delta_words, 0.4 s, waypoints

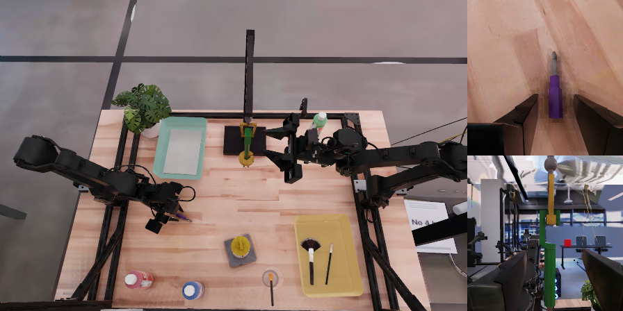R 72 622 329, -94 -34 5, 5 -1 100, 49. L -211 1008 240, 49 85 -20, -41 3 -91, 31. Camera 1025, -1 90 43, 100 1 0

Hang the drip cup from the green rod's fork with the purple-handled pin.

R right 0 tipaway 0 open 1 L right 3 down 5 near 1 tipaway 0 close 1
